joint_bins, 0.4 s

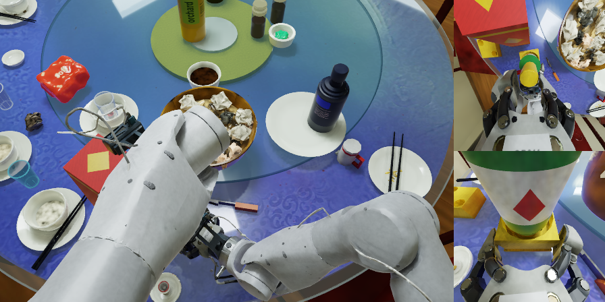R joints -160 98 119 -102 57 17 -48, 463 134 45, 67 69 -28, 71 -70 0, 109. L joints -65 -91 64 -88 -118 57 -28, 471 144 263, 30 25 -92, 63 -78 -1, 39. Camera 137 77 900, 51 -9 -85, -18 -98 0

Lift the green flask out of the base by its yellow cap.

128 128 128 128 128 128 128 254 106 137 141 114 152 120 100 0
